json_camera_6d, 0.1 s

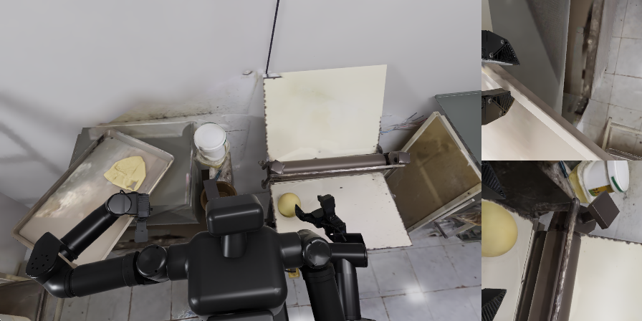R 286 176 1189, -29 -36 89, 93 -32 18, 103. L -468 235 1214, -41 25 88, -91 -1 -42, 31. Camera 1286, -2 -53 -85
{"right": {"position": [0.286, 0.176, 1.189], "rotation": [-0.218, -0.877, -0.429, 0.931, -0.319, 0.178], "gripper": 0.103}, "left": {"position": [-0.468, 0.235, 1.214], "rotation": [0.098, 0.969, -0.229, -0.908, -0.007, -0.419], "gripper": 0.031}}

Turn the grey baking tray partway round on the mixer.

{"right": {"position": [0.286, 0.176, 1.189], "rotation": [-0.218, -0.877, -0.429, 0.931, -0.319, 0.178], "gripper": 0.103}, "left": {"position": [-0.466, 0.203, 1.228], "rotation": [0.213, 0.956, -0.200, -0.862, 0.087, -0.500], "gripper": 0.000}}
